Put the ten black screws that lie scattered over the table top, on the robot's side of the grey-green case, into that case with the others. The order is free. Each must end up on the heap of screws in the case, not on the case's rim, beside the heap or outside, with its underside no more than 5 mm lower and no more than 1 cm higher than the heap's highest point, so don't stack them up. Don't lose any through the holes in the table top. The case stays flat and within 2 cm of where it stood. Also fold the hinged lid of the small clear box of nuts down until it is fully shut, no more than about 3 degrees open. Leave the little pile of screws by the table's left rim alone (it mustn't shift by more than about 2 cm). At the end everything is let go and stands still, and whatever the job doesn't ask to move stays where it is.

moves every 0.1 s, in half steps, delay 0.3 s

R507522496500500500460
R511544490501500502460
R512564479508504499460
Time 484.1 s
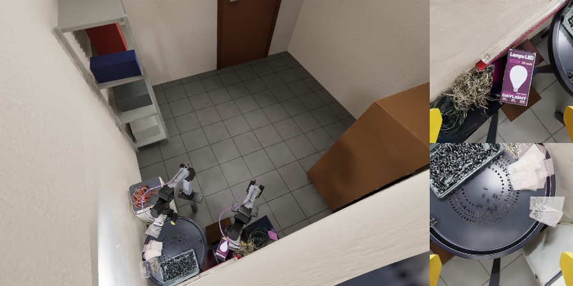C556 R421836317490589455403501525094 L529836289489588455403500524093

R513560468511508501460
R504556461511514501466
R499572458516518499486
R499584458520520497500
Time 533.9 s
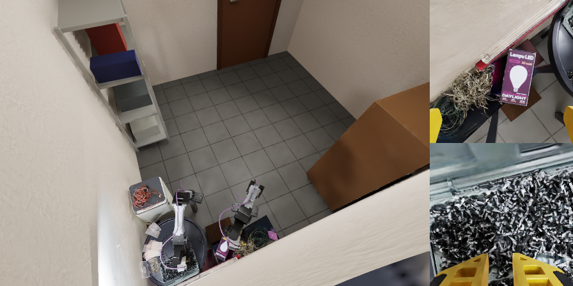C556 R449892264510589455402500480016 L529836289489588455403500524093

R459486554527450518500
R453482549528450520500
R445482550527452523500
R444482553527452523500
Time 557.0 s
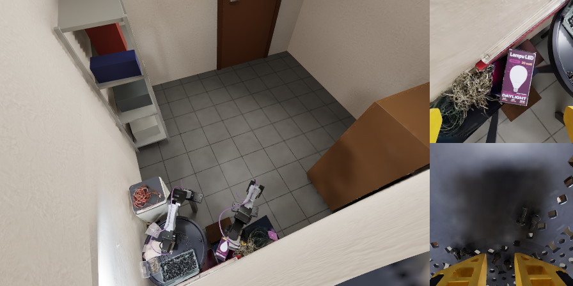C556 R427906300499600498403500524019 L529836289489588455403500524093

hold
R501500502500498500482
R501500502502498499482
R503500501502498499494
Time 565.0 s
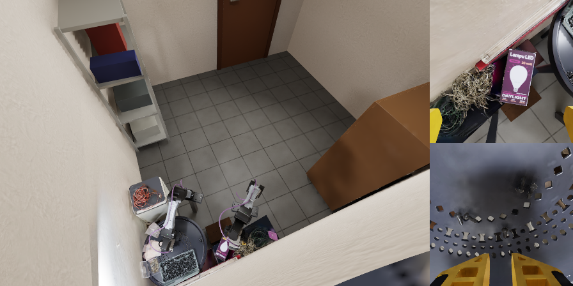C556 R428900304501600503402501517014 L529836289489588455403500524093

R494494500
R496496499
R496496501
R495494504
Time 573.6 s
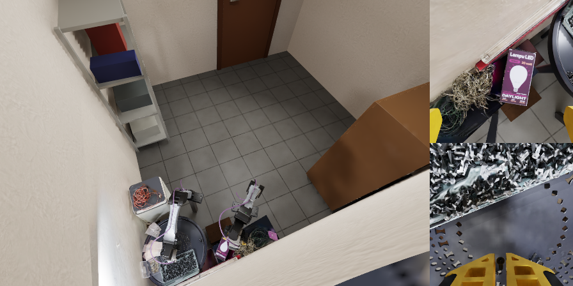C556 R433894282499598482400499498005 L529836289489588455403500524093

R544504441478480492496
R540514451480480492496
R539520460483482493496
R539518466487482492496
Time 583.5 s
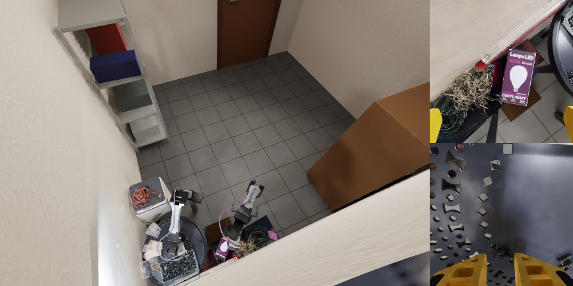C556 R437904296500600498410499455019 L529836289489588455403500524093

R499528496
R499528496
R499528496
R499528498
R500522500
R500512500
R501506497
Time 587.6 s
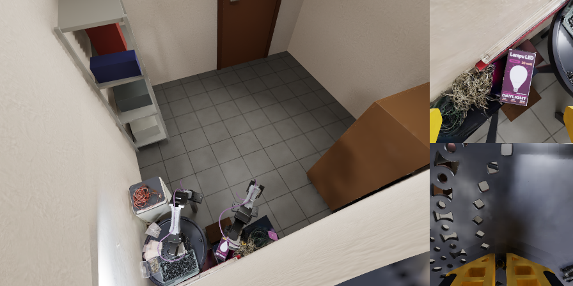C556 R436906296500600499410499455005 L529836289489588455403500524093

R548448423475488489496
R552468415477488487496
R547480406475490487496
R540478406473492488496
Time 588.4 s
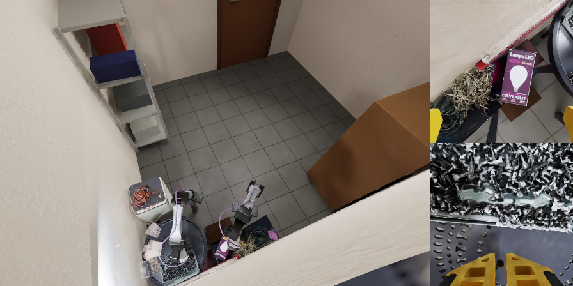C556 R443895278501598479414491449005 L529836289489588455403500524093

R529518461484492489496
R527508466484492491496
R520500466485494492496
R513498470487496492496
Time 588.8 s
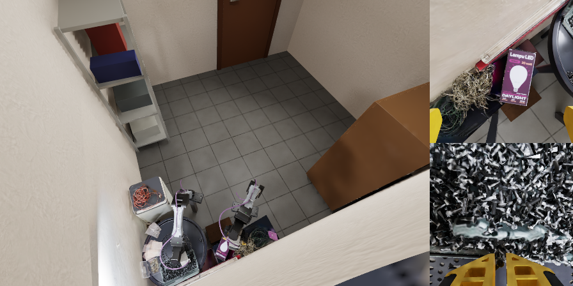C556 R444900273503596473415489449005 L529836289489588455403500524093

R510502473489496493496
R506506475490498495496
R504510473490498495496
R501510472488498496496
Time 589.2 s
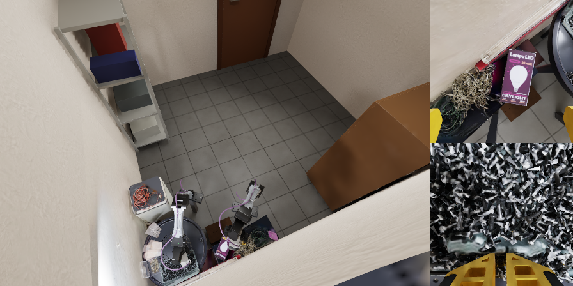C556 R445900271503595470415487449005 L529836289489588455403500524093

R501510472490498495496
R501510472490498495496
R503510472490498495496
R506510473490498495496
R506510473490498495496
R504510473490498495496
R503510472490498495496
R503510472490498495496
R504510473490498495514
R504510473490498495511
R504508473490498495508
R504504480492498494500
R504504486494498496500
R506504487496498495500
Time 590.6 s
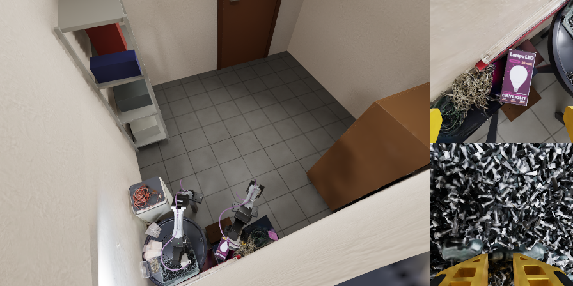C556 R445901270503595468415486449016 L529836289489588455403500524093

R506470487494498496500
R503434484490498495500
R486412509504496501500
R468392532517494507500
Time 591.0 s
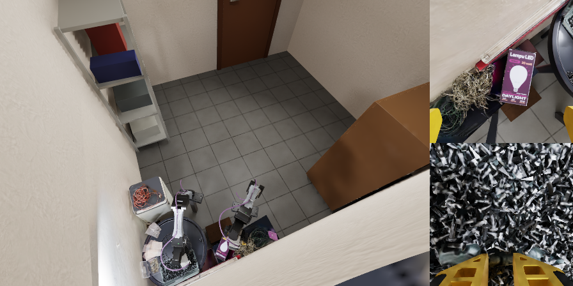C556 R445901269503594467415485449016 L529836289489588455403500524093

R464406556524490509500
R460438583530490509500
R460468606537490509500
R462468608534490508500
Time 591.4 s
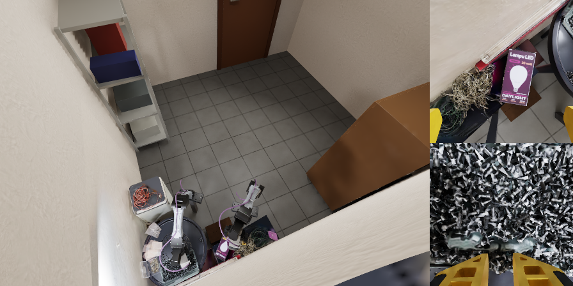C556 R443893270503596472417487446016 L529836289489588455403500524093

R462464608532490508500
R465460598528490508500
R469474584516492505500
R475488570508494504500
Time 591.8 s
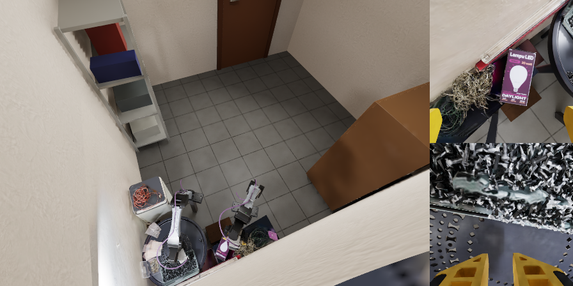C556 R439895282500599490419494441016 L529836289489588455403500524093

R477496558
R480490530492498503500
R486486503485498501500
R491482486484500501500
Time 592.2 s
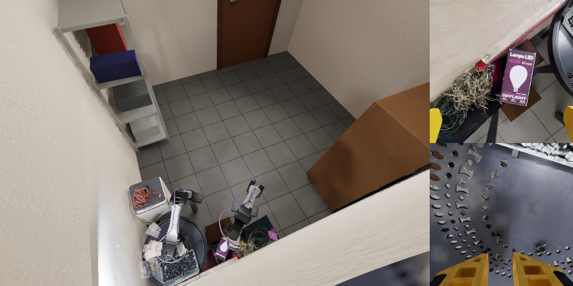C556 R435898298499600505421502438016 L529836289489588455403500524093

R495482478485500499500
R497484480487500498500
R501488483489500497500
R504492486491500497500
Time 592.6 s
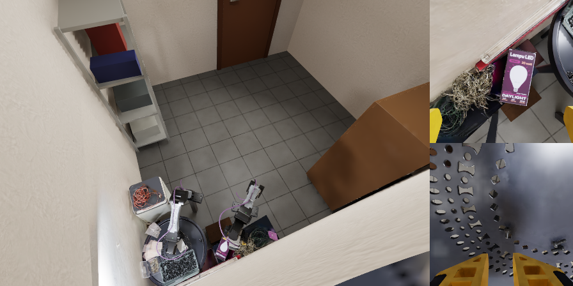C556 R434901300498600504422501438016 L529836289489588455403500524093

R504496486492500496500
R504494488492500496500
R503492489495500497500
R502492493
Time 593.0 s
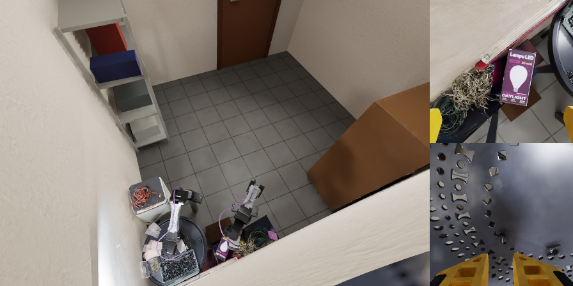C556 R434901298498600502422499438016 L529836289489588455403500524093

R500490494
R502490493
R502490493
R502490493
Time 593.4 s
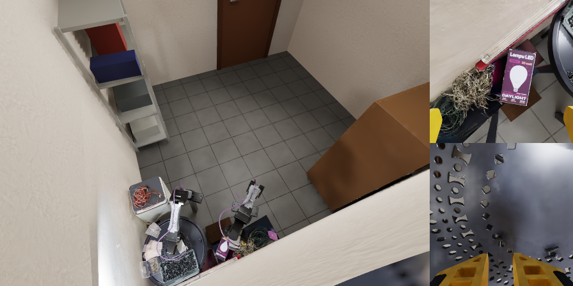C556 R434902298498600500422499438016 L529836289489588455403500524093

R502490493
R502490493
R500490494
R500490494
R502490493
R502490493
R502490493
R502490493
R502490493
R502490493
R504490492
R504490492
R503492495
R504494499
R504494499
R504494499
R504494499
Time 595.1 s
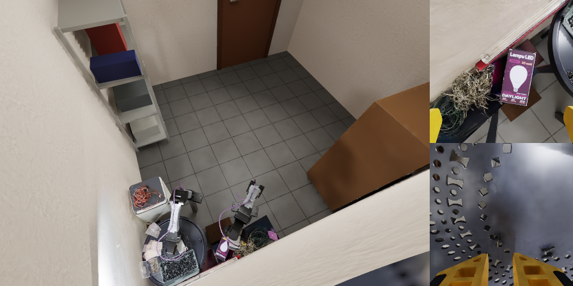C556 R434901297498600499422498438016 L529836289489588455403500524093

R504496499
R504496499
R504508501
R504516501
R504524501
R503526503
R504532507
R505534509
R505536509
R503536509
R503534509
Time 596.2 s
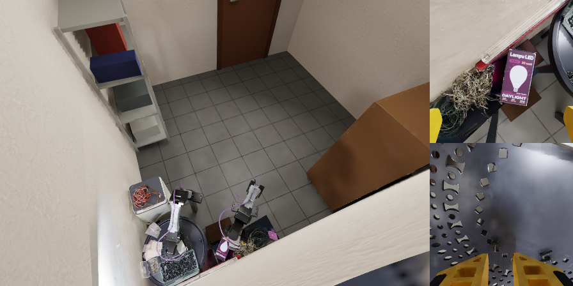C556 R434902296498600498422497438016 L529836289489588455403500524093

R505530509
R505528509
R505526509
R504526511
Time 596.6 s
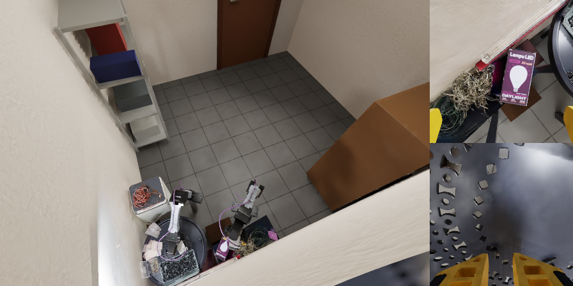C556 R434904296498600497422497438016 L529836289489588455403500524093

R504524511
R504524513
R504522513
R504522513
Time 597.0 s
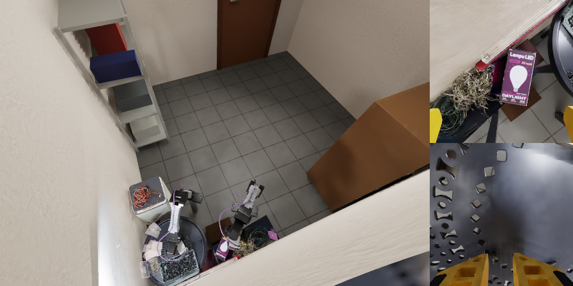C556 R434905296498600497422496438016 L529836289489588455403500524093

R504522513
R506522513
R506522513
R504522511
R504522513
R504522513
R506522513
R504522513
R504522513
R504522513
R504520513
R504520513
R503518509
R504514507
R504514507
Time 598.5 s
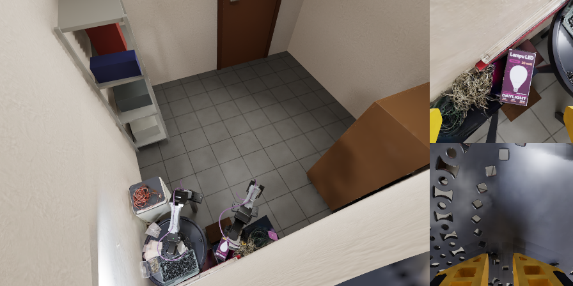C556 R434906296498600498422497438016 L529836289489588455403500524093

R503512508
R503512508
R503512508
R503512508
R503512508
R503512508
R502510506
R501508504
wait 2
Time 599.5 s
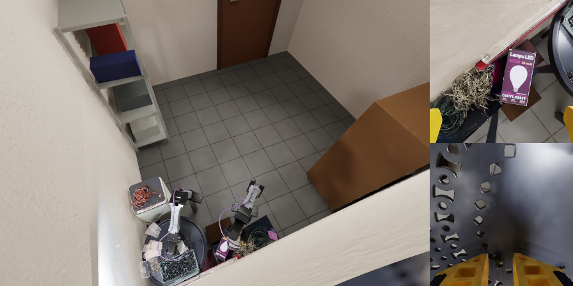C556 R434907297498600499422498438016 L529836289489588455403500524093

R500506500
R500508500
R503508501
R503508501
R501508504
R501508504
R501508504
R501508504
R501508504
R501508504
R501508504500500500485
R499508504502500499485
R496508501
R496508501
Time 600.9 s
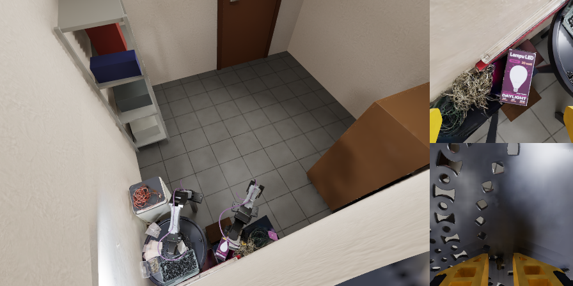C556 R434908297499600499422499438010 L529836289489588455403500524093

R498508501
R498508501
R498508501
R496508501
R496508501
R496508501
R499508503
R499508503
R499508503
R497474499496500501496
R496440495492500503496
R499406490486514496496
R502374487477528489496
R524378465472532486496
R543402452474534485496
R551436451483528487496
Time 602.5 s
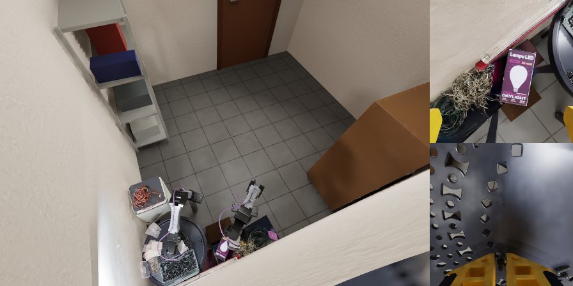C556 R435903296501600497420499440005 L529836289489588455403500524093

R560460446485530486496
R563474437485534486496
R548486442487532487496
R546488430483534487496
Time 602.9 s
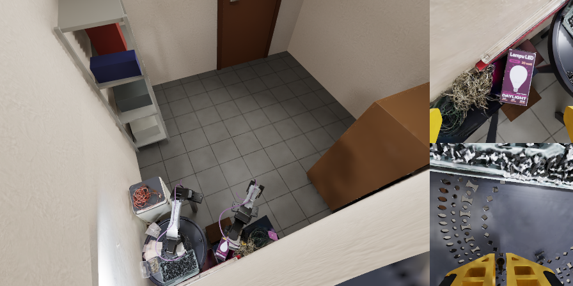C556 R439893290505599485413497451005 L529836289489588455403500524093

R547482419477536489496
R544476418475532489496
R538492430476530491496
R526508445480528492496
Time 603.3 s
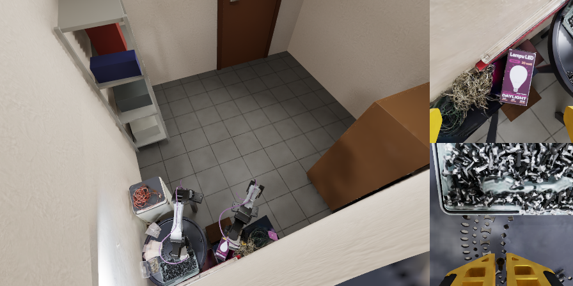C556 R447894284508598483407501463005 L529836289489588455403500524093

R519520456483526493496
R519528468488522496496
R516526473489518497496
R515512474489514497496
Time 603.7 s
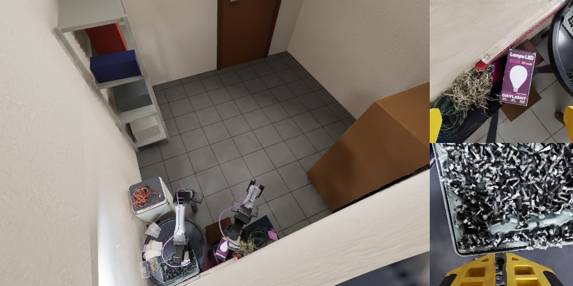C556 R452896276509596473403503476005 L529836289489588455403500524093

R504504473487510500496
R497502472488508502496
R494506475489506504496
R492510475491506503496
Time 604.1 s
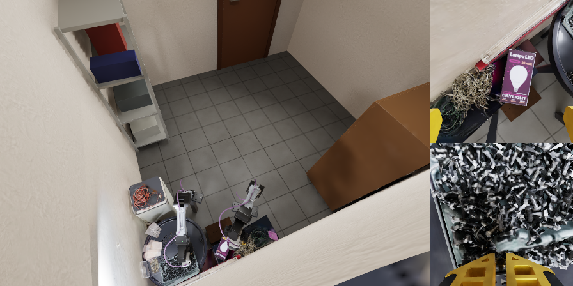C556 R454900275509595472402504482005 L529836289489588455403500524093

R488510477491506505496
R489508479491506505496
R489508485493506504496
R490508489495506504496
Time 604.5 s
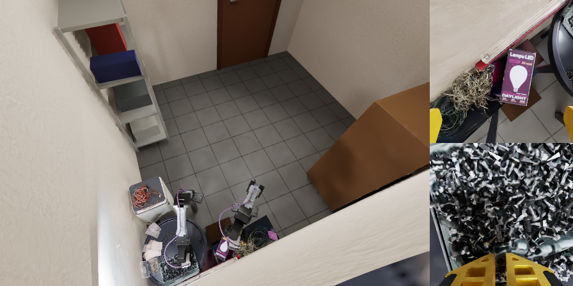C556 R454901273510594469402504482005 L529836289489588455403500524093

R491508492497506505496
R492508494497506505496
R492508494499506504496
R490508495499506504496
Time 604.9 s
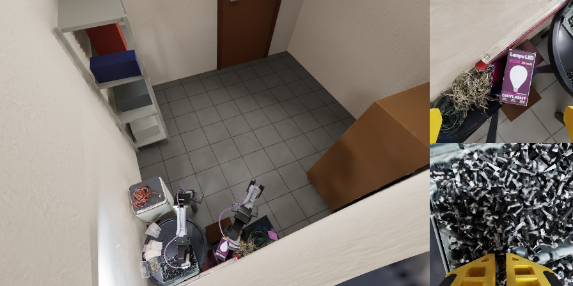C556 R454901272510594467402504482005 L529836289489588455403500524093

R490508495499506504496
R490508495499506504496
R490508495499506504496
R490508495499506504496
R492508494499504504496
R492508496
R493508498
R493508498
R493508498
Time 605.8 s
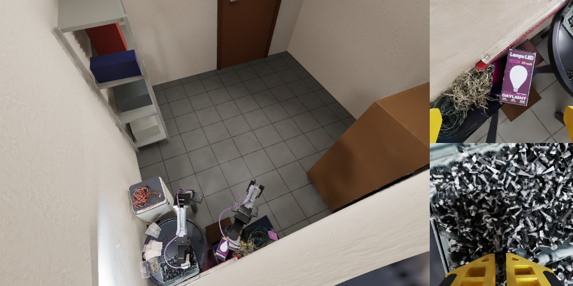C556 R454901271510594466401504483005 L529836289489588455403500524093

R491508499
R491508499499502504515
R492508501501502504515
R494508500501502504512
R494504502
R494504502
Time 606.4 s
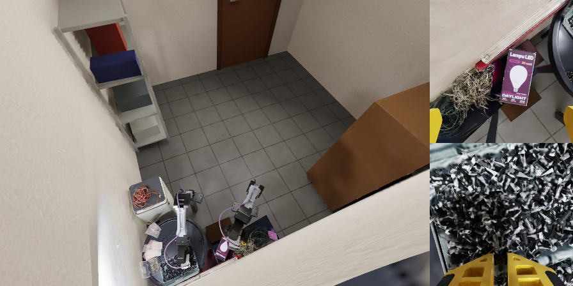C556 R454901271510593466401504483013 L529836289489588455403500524093

R492504503
R491468499497502505500
R492432496495502504500
R478412503501518504500
R463392508508534504500
R440400522509544503500
R419422542516550503500
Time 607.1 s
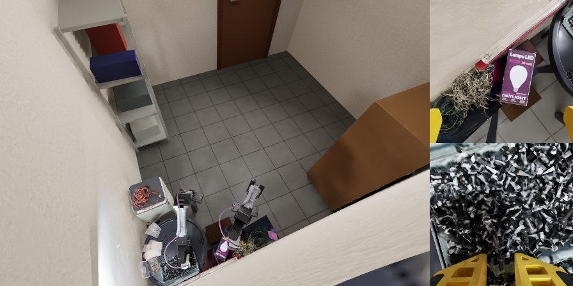C556 R454901271509594467401504484019 L529836289489588455403500524093

R409446562520552502500
R411448563520552502500
R420446558517550501500
R425446553515548501500
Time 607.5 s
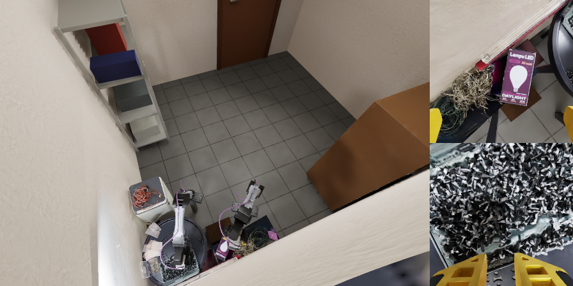C556 R445895274502597475400504507019 L529836289489588455403500524093

R425452554517546501500
R424462557522546501500
R425468559523546501500
R427474560525546500500
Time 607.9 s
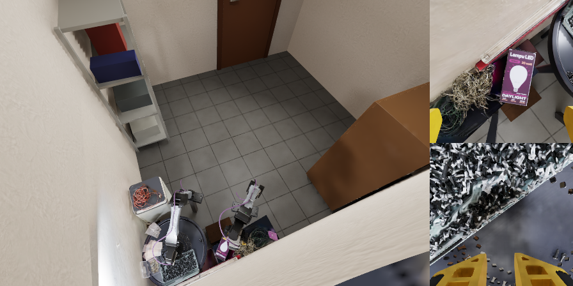C556 R433894282499599486405503531019 L529836289489588455403500524093

R449482551521534499500
R467498547517518501500
R482508540511506503500
R485516537509500501500
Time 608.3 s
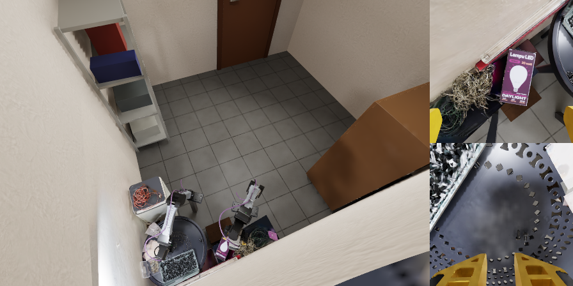C556 R423893287498600494413501550019 L529836289489588455403500524093

R482518535509498501500
R480506522
R485502507
R494502500497496503500
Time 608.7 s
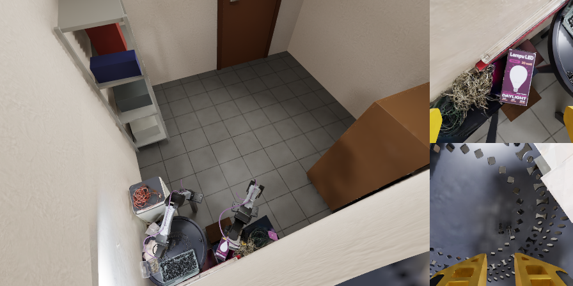C556 R421897293500600502417499555019 L529836289489588455403500524093

R497502497497496503500
R500504494496496501500
R502504493496494501500
R503504495
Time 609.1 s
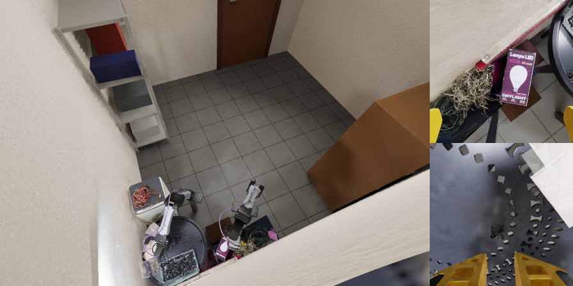C556 R420899293500600501417499555019 L529836289489588455403500524093

hold
R502496499
R503492501
R503492503
